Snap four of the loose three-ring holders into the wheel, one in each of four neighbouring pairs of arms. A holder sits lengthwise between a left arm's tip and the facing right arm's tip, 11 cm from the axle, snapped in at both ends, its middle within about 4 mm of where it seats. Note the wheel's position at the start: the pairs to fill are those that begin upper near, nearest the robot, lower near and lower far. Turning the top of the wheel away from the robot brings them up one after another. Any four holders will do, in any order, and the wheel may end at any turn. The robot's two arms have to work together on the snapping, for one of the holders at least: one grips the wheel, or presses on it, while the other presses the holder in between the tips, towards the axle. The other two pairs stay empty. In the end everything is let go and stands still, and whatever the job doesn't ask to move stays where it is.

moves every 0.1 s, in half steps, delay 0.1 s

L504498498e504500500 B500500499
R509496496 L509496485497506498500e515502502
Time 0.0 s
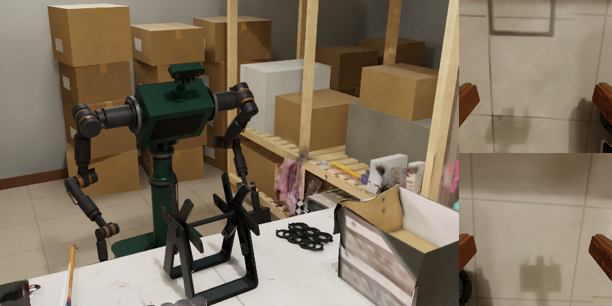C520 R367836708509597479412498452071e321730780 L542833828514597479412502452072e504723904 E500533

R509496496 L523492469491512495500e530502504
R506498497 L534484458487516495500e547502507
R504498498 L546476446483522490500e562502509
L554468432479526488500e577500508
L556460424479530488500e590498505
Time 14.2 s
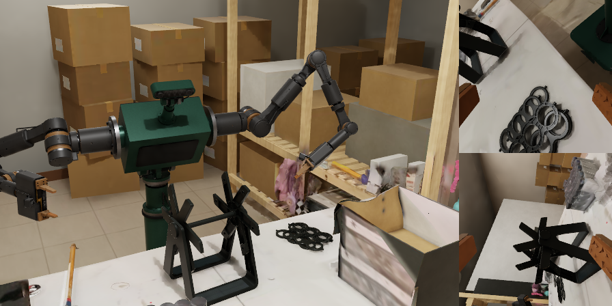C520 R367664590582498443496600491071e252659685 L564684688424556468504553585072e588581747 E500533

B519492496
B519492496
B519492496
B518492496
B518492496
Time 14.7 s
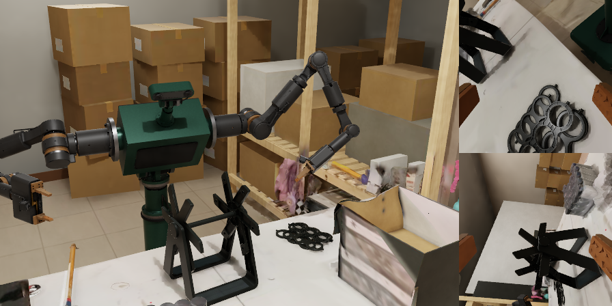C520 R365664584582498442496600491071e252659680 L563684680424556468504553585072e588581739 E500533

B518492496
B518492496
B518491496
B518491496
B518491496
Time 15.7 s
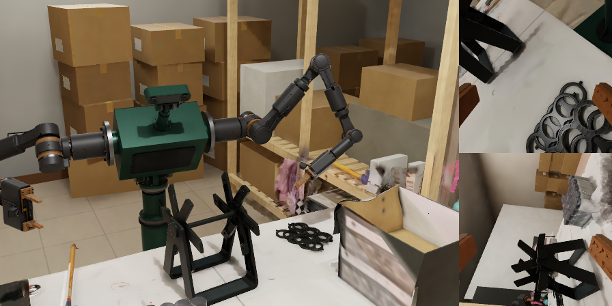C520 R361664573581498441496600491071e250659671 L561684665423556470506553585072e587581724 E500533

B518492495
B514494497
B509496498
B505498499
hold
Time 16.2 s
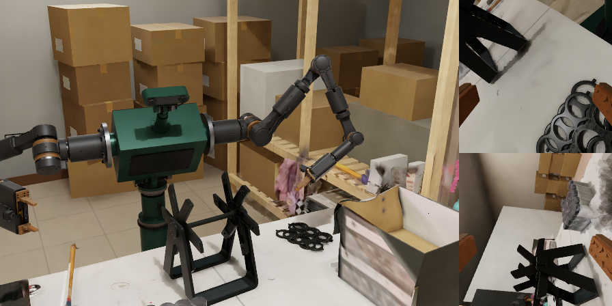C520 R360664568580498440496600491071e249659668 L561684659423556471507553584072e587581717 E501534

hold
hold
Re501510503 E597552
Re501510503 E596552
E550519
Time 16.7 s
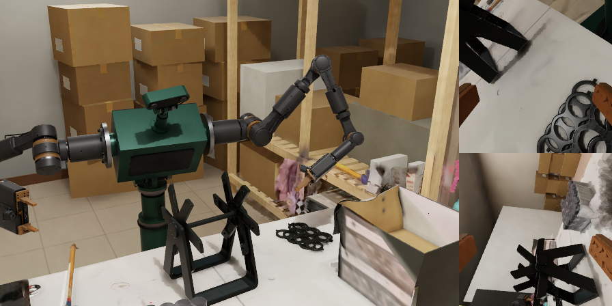C520 R360664568580498440496600491071e249659668 L561684659423556471507553584072e587581717 E510540

E511502
hold
hold
R501502498e500504500
R500504493499498504500e497488488
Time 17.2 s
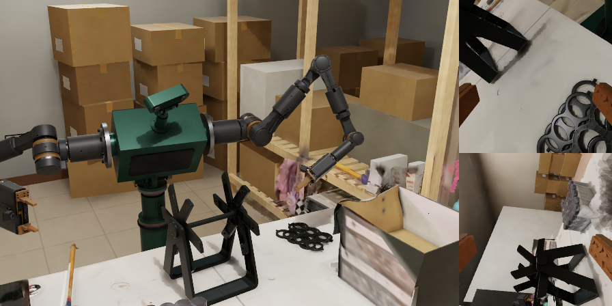C520 R360664568580498440496600491071e249659667 L561684659423556471507553584072e587581717 E519544

R500506486499496509500e492458470
R505510479499492512500e490436451
R513512475500488514500e493420434
R524514473501484516500e502408415
R541512473501478516500e513402396
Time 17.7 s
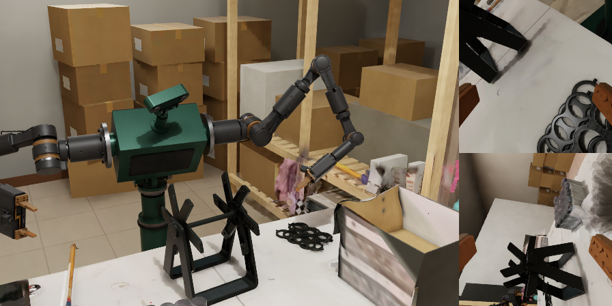C520 R361667563584506446487599490071e249646655 L561684659423556471507553584072e587581717 E519544

R556514476501474516500e528404382
R575516485502468514500e543410371
R595520494506462512500e562422358
R611524506509460509500e579440355
R624528522509456504500e596456352
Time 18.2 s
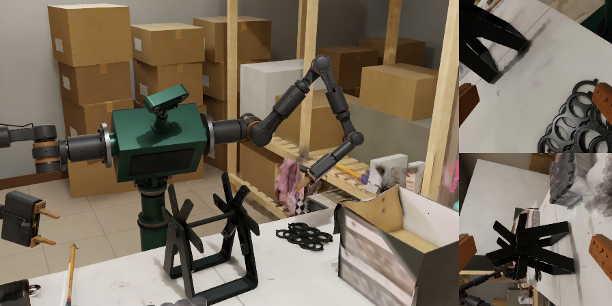C520 R381670559595517472479597488071e260623623 L560684659423556471507553584072e587581717 E519544

R636530543513452502500e610476355
R636532557517452497500e618498365
R635530572519452494500e624516377
R627526583521454495500e624528394
R614522588522458493500e619538413
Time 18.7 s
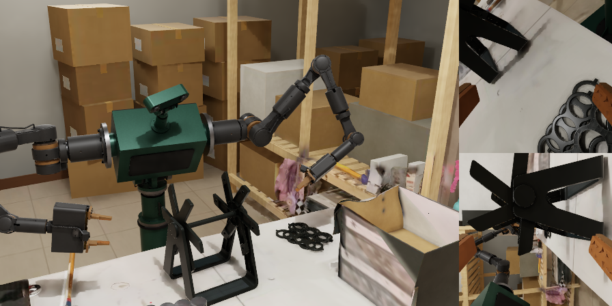C520 R412676570598516513485599494072e286619590 L560684659423556471507553585072e587581716 E519544

R598516587520462492500e608544432
R581512582520466492500e596546448
R562504568517474493500e577540464
R543502553511480495500e556530476
R523502529507490497500e531518488
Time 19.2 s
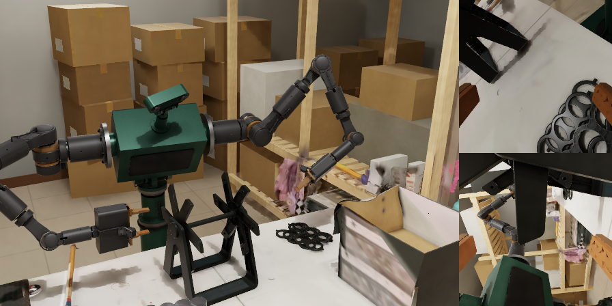C520 R437680592588503547492599509072e313630572 L561684659423556471507553585072e587581717 E519544

R510502510e512506497
hold
hold
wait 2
L511514498500502493500e499500492
L546550498500510473500e493500468
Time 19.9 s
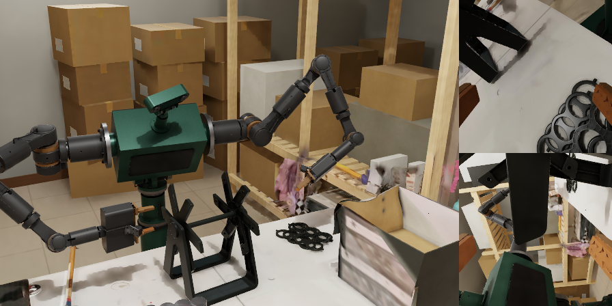C520 R440680596586500551493599511072e317632571 L561684659423556471507553585072e587581717 E519544

L590590498499520450500e489504440
L629614499499532433500e483510417
L653618496500548424500e479520399
L660604489505558425500e478530393
L653586479507562431500e477538398
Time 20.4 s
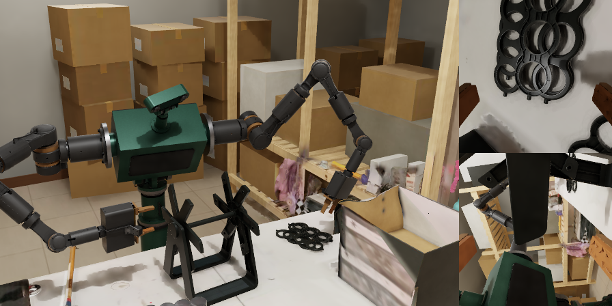C520 R440680596586500551493599511072e318632571 L588707658454588484552541575072e583583700 E519544

L632564467508560441500e479542409
L598544467507548456500e481538430
L555528478506530475500e489526457
L517510493503512492500e497512483
hold
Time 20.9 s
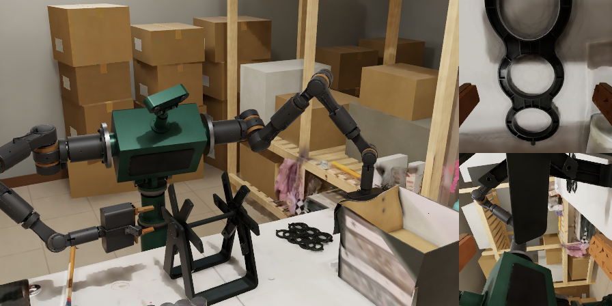C520 R440680596586500551493599511072e317632571 L620723650499600500592501540072e578592679 E519544

hold
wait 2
R511498505 L500506497
R520496510 L500510497500498500500
R516498509 L498508499
R517498510 L498510499
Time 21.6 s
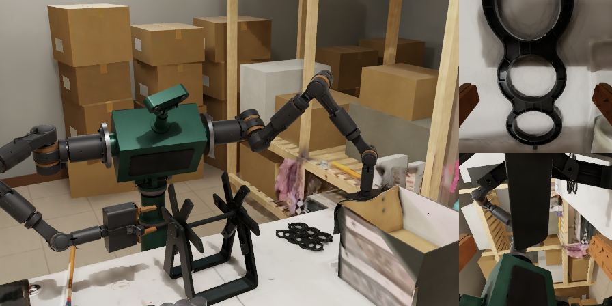C520 R442680597586500551493599511072e319633570 L620724650499600501592501538072e578593678 E519544

R522498511 L498512496
R516498509 L497508498
R516498509 L498508499
R521500512 L500512497500498500500
R518500513502498501493 L500516497
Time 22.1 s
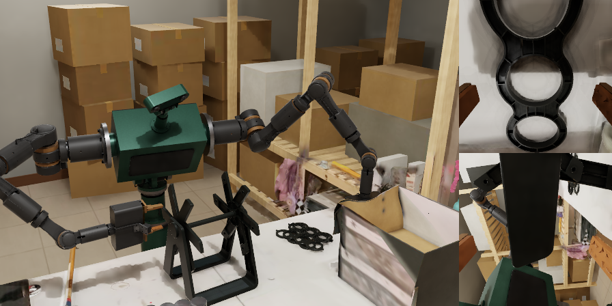C520 R447679599586501551493599511072e322633570 L619727649499600501592501539072e579595677 E519544

R515500510502498501493 L500518500
R514500508500500500491 L499516502
R513500506500500500493 L499514502
R505498503500500500465 L500512500
R499498502500500500468 L500510500
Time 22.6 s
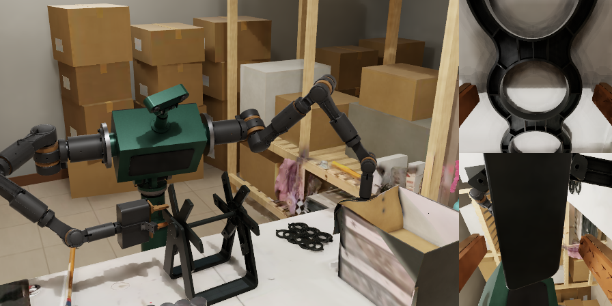C520 R451679601586501551492599512053e325634569 L619731649499600501592501539072e580597676 E519544

R500500500500500500478 L498506499
R500500500500500500489 L498504499
R500500500500500500494 L500502500500498500460
R500500500500500500494 L500500500500498500460
R500500500500500500494 L500500500500500500460
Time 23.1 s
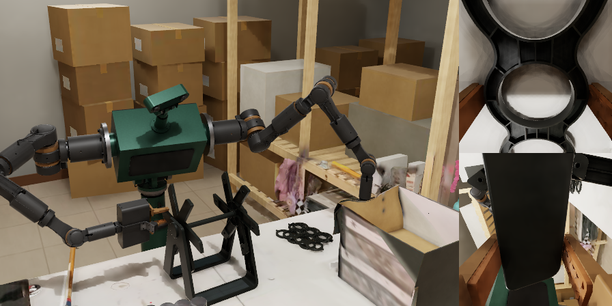C520 R451679602586500552492599512033e326634569 L619732649499600501592501540061e581598676 E519544

R500500500500500500504 L500500500500500500460
L500500500500500500460
L500500500500500500460
R500492500509500504500
R500482500516500509500
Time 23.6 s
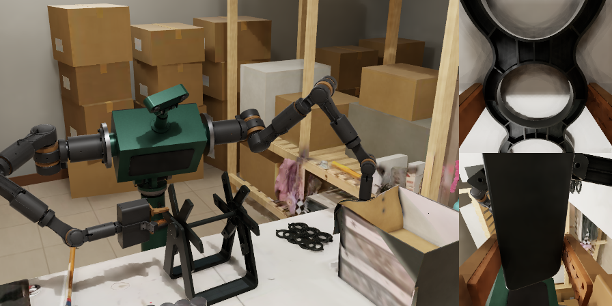C520 R451679602586500552492599512033e326634569 L619732649499600501592501540059e581598676 E519544

R500488500511500508500
R501490498508500506500
R502484497514500508500
R501484498514500508500
R500488500511500508500
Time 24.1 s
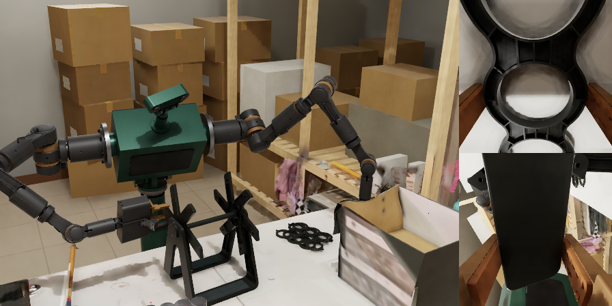C520 R451675601586500551485596525033e326630569 L619732649499600501592501540059e581598676 E519544

R502482497517500510500 L500492500
R505472493524500515500 L500482500
R505470493527500517500 L500474500
R504472491526500516500 L500472500
R502486494514500508500 L501484498
